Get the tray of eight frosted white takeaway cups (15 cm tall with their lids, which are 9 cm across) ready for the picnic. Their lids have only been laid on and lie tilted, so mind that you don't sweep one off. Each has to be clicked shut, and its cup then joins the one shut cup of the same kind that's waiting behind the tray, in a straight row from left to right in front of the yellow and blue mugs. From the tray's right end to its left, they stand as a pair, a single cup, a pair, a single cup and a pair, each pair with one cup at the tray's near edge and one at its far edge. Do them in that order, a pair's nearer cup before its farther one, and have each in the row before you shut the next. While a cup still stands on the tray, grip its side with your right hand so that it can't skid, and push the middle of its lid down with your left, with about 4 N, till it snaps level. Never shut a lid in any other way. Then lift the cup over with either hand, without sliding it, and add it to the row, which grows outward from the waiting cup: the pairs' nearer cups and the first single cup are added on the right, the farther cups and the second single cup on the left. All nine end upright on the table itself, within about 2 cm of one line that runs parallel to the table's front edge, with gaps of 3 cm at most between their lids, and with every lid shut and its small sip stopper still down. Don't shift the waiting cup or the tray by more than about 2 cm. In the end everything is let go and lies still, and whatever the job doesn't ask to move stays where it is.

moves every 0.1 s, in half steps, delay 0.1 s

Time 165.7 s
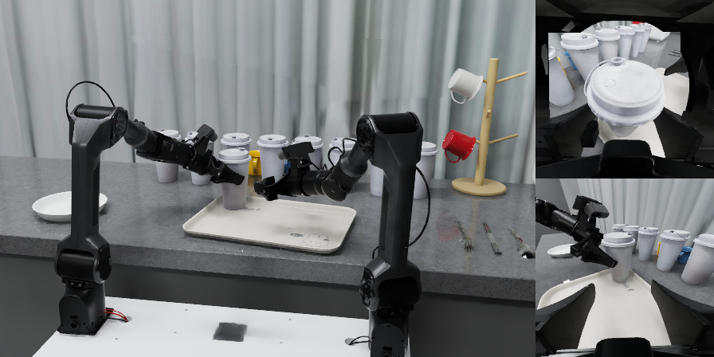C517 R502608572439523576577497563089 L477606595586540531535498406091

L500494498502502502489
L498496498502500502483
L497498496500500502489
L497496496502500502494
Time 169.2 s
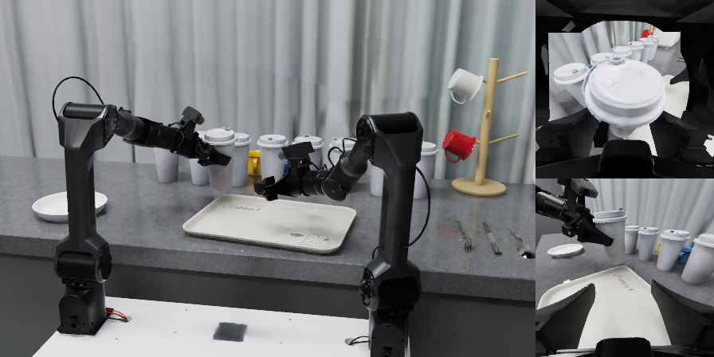C517 R502608572439523576577497563089 L466594600582536545546507411074

L356492566494450499500
L354494566494450499500
L355496572496456499500
L356494576498460498500
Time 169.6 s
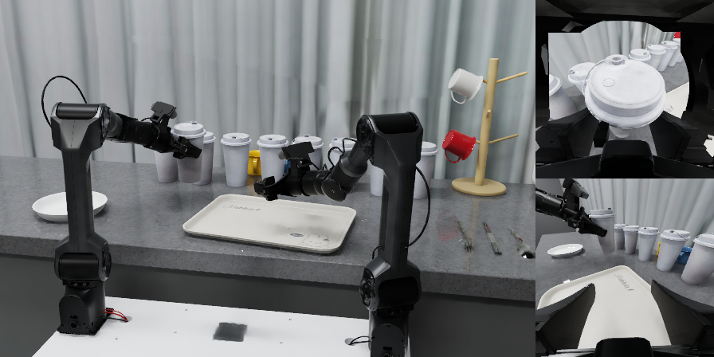C517 R502608572439523576577497563089 L444592609568537563566505425074

L360498583498470498500
L361508589496476499500
L367512592496484499500
L373514589496490499500
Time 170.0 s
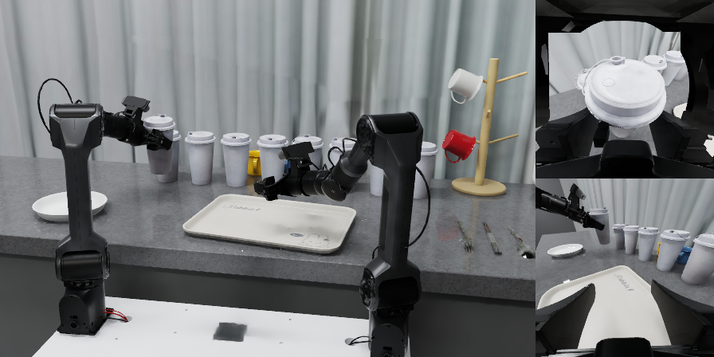C517 R502608572439523576577497563089 L422591622557537574578506437074

L388518594495492497500
L400520600495492497500
L422526607497490496500
L435530613497490496500
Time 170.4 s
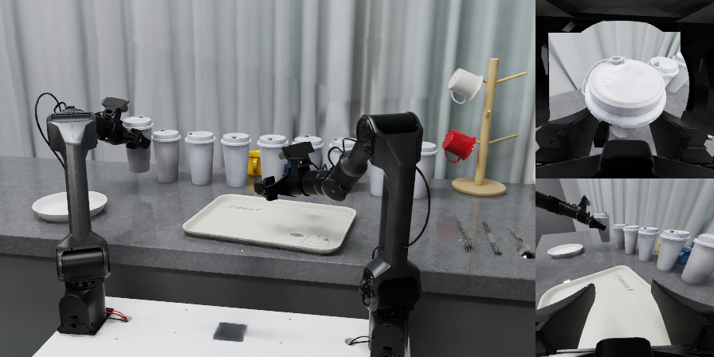C517 R502608572439523576577497563089 L403596641554539574580503440074

L453528603500490498500
L465520591502490498500
L478506566502492498500
L485490546504492497500
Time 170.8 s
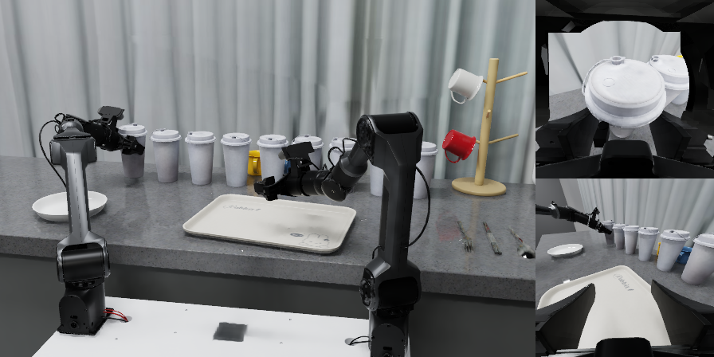C517 R502608572439523576577497563089 L397605654553541575582501442074

L493476526506494499500
L496464513508494500500
L496460509510494500500
L495460507510494500500
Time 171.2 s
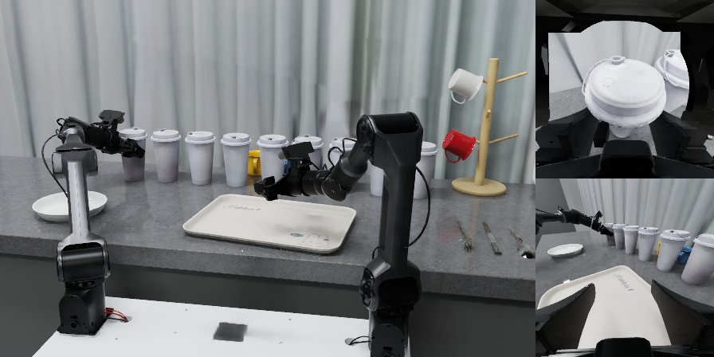C517 R502608572439523576577497563089 L397607658553542573581499442074

L495460507510492500500
L494460509510492500500
L493464507508494500500
L495468507508494498500
L495474505506496499500
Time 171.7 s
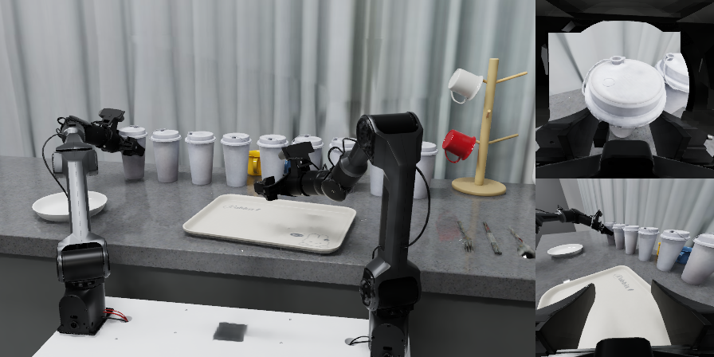C517 R502608572439523576577497563089 L397605658552541575582500443074

L496486503
L498494500
hold
hold
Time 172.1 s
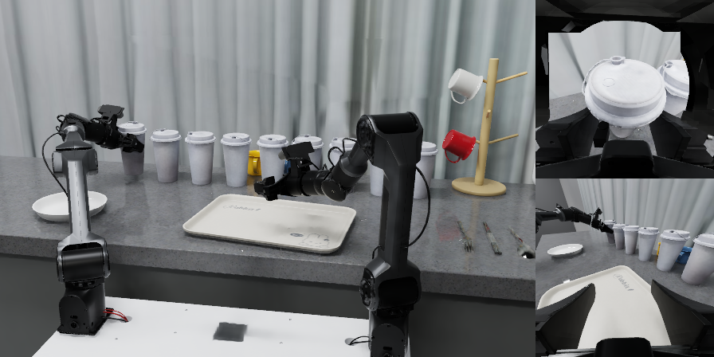C517 R502608572439523576577497563089 L396603659551539576583501444074

hold
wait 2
L504504501
L507508503
L507514503498502500500
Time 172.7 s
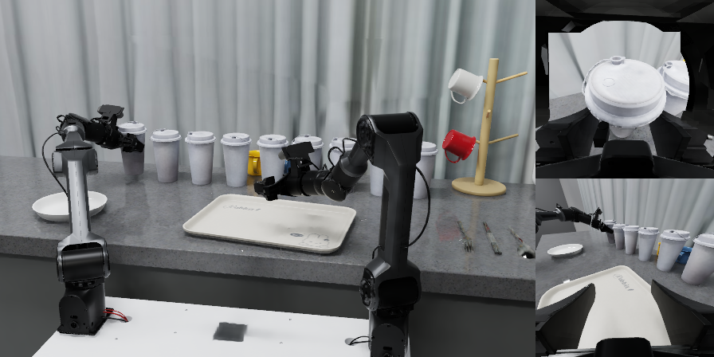C517 R502608572439523576577497563089 L396604659551539576583501444074

L511518504
L509522504496502499500
L507528505
L503530505494502499500
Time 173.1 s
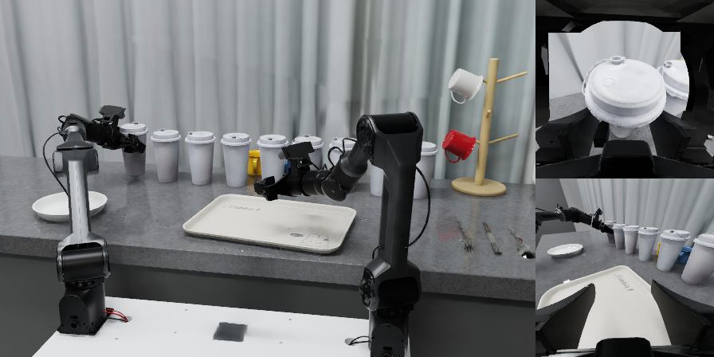C517 R502608572439523576577497563089 L397604659552539576583501444074

L501530504
L501526504
L502520500
L502516498496502501518
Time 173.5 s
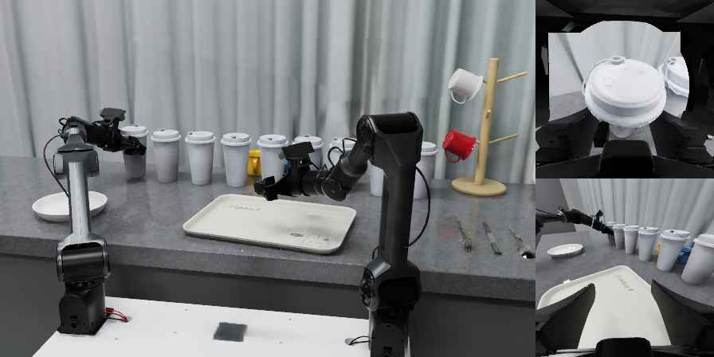C517 R502608572439523576577497563089 L397606660552540576583500444074

L501514496496502501518
L493510483494500499516
L486502472491498498506
L474484452489494498500
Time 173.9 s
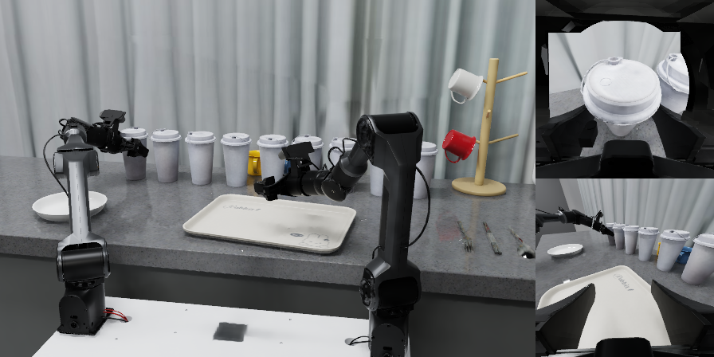C517 R502608572439523576577497563089 L398607658552541575583497444095

L457470439489490498500
L442462426491486498500
L439460418491484498500
L444468424491484498500
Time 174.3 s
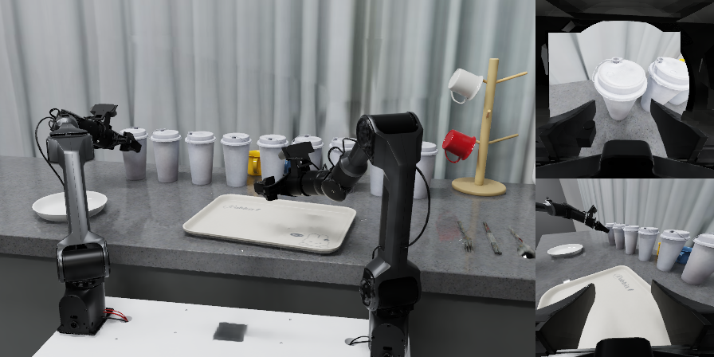C517 R502608572439523576577497563089 L393601648549544575585493449096

L452476432491486498500
L466490452493492497500
L475504466493494497500
L484518483493498497500
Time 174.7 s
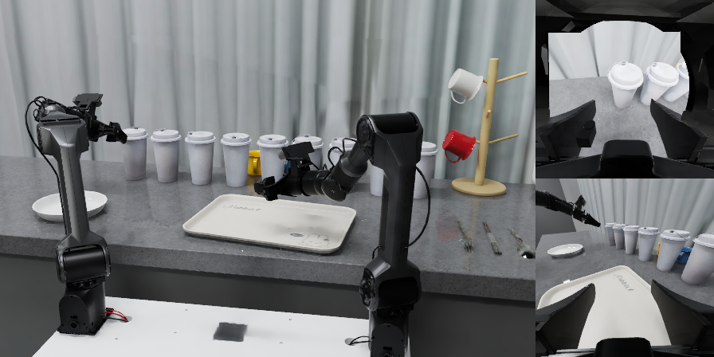C517 R502608572439523576577497563089 L386592638543544579589493455096

L490524492493500497500
L493524497493500497500
L494524499493502497500
L494524499494502499500
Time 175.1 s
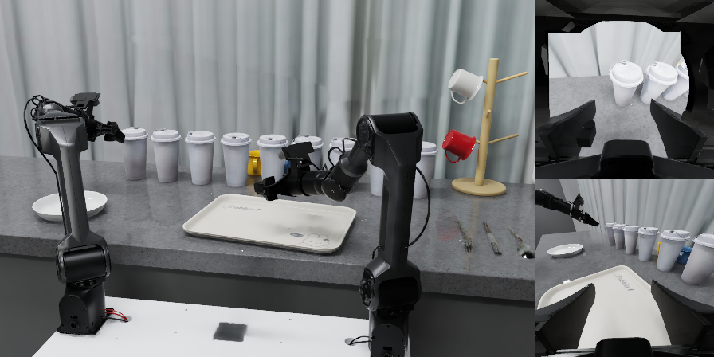C517 R502608572439523576577497563089 L385592637543544579590492456096

L496522499494502499500
L498520500494502499500
L500516500
L500510500
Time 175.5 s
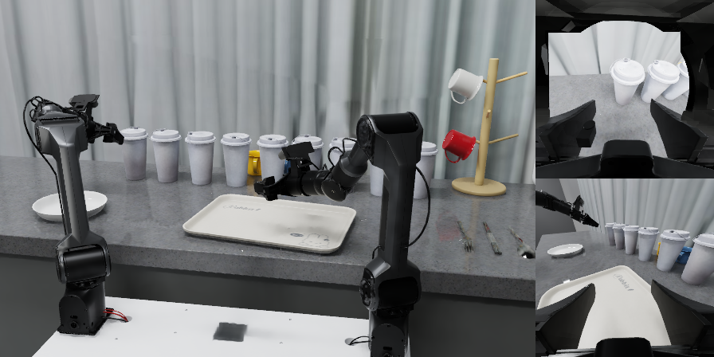C517 R502608572439523576577497563089 L385593637543546578590491457096

hold
hold
hold
hold
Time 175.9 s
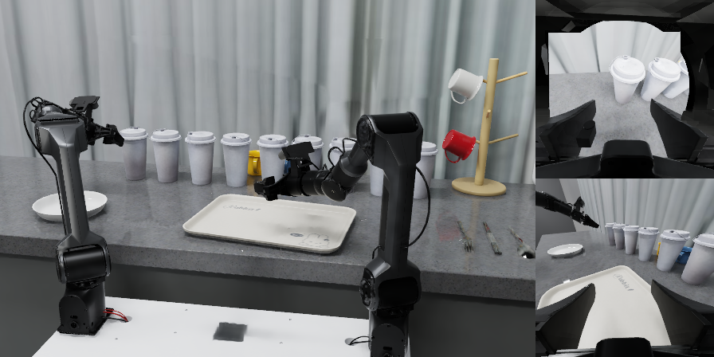C517 R502608572439523576577497563089 L385594637543546577589490456096

hold
hold
hold
hold
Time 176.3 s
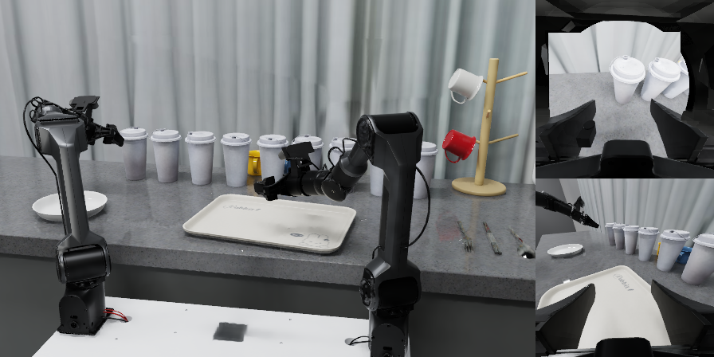C517 R502608572439523576577497563089 L385594637543546577589490456096

hold
hold
hold
hold
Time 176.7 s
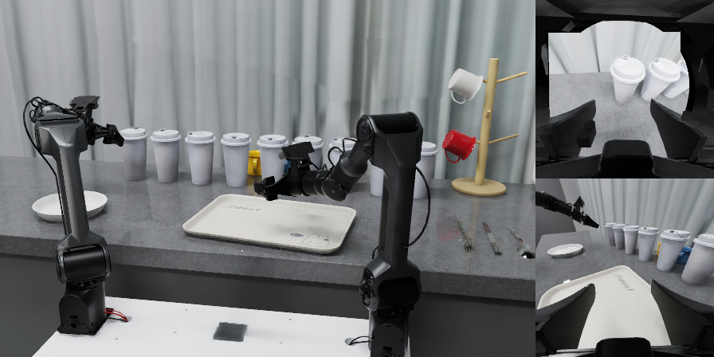C517 R502608572439523576577497563089 L385594637543546577589490456096

hold
hold
hold
hold
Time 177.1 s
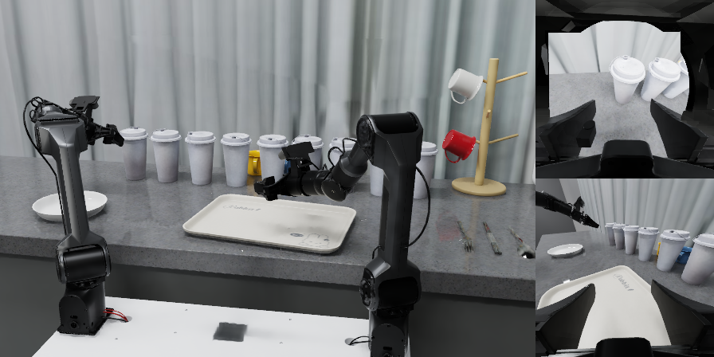C517 R502608572439523576577497563089 L385594637543546577589490456096

done
